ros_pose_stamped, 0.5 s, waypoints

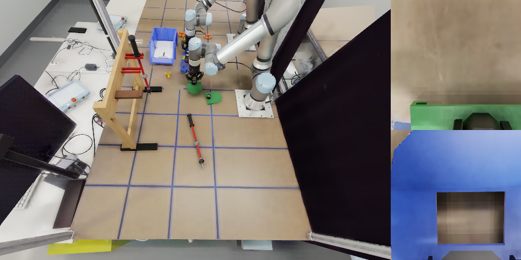R 483 -142 32, 1 0 -100, -99 12 -1, 67. L 443 215 49, -1 0 -100, -100 -9 1, 30. Camera 453 1085 914, -2 -47 -88, -100 -1 3
right_pose: {position: {x: 0.4827, y: -0.1419, z: 0.0323}, orientation: {x: -0.665, y: 0.747, z: -0.002, w: 0.003}}
right_gripper: {position: 0.0671}
left_pose: {position: {x: 0.4426, y: 0.2153, z: 0.0491}, orientation: {x: 0.739, y: -0.674, z: -0.003, w: 0.001}}
left_gripper: {position: 0.0298}

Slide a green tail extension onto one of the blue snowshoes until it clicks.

right_pose: {position: {x: 0.4826, y: -0.1419, z: 0.0323}, orientation: {x: -0.664, y: 0.748, z: -0.002, w: 0.002}}
right_gripper: {position: 0.0275}
left_pose: {position: {x: 0.4440, y: 0.2146, z: 0.0598}, orientation: {x: 0.739, y: -0.674, z: -0.001, w: 0.000}}
left_gripper: {position: 0.0000}
